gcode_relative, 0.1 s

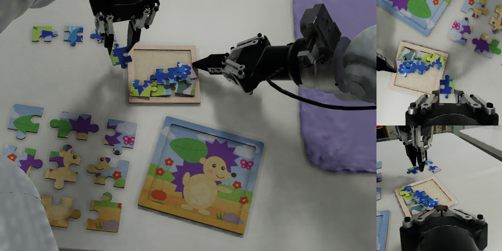R 626 48 13, 39 73 -57, 88 -47 0, 0. L 634 168 42, 2 5 -100, -27 96 5, 28. Camera 6 195 851, 52 -13 -85, -7 -99 11

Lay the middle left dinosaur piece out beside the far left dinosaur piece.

T1 G91 G1 X0.0 Y0.6 Z0.0
T2 G91 G1 X1.7 Y17.9 Z0.1 A0.5 B-1.1 C-1.8 S21.3
